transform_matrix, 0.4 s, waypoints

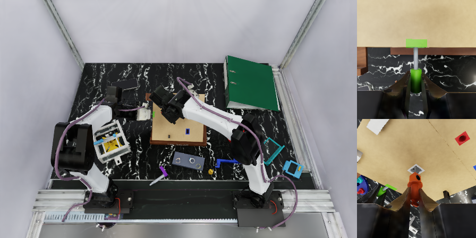R 331 57 149, 57 -2 -82, -59 -70 -39, 11. L 368 180 97, 30 -72 -62, -89 3 -46, 15. Camera -178 10 968, 51 1 -86, 0 -100 -1
right matrix: 0.571 -0.592 0.569 0.331 -0.711 -0.703 -0.017 0.057 0.409 -0.395 -0.822 0.149; gripper: 0.011
left matrix: -0.355 -0.886 0.297 0.368 -0.690 0.034 -0.723 0.180 0.631 -0.462 -0.623 0.097; gripper: 0.015

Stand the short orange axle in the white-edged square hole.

right matrix: 0.573 -0.598 0.560 0.334 -0.713 -0.700 -0.017 0.054 0.403 -0.390 -0.828 0.147; gripper: 0.000
left matrix: -0.357 -0.887 0.292 0.368 -0.692 0.041 -0.720 0.178 0.627 -0.459 -0.629 0.098; gripper: 0.000
